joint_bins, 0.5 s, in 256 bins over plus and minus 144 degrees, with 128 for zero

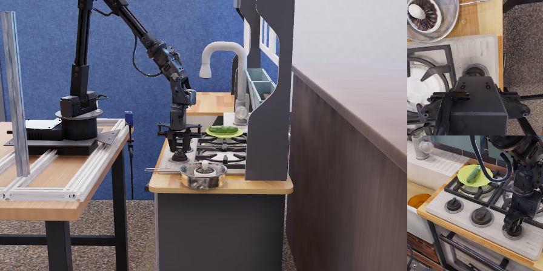R joints -21 10 36 2 45 74, 250 -87 30, -1 0 -100, -100 7 1, 21. Camera 356 -1146 342, -5 96 -26, 100 5 0

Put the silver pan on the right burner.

127 125 125 128 134 123 126
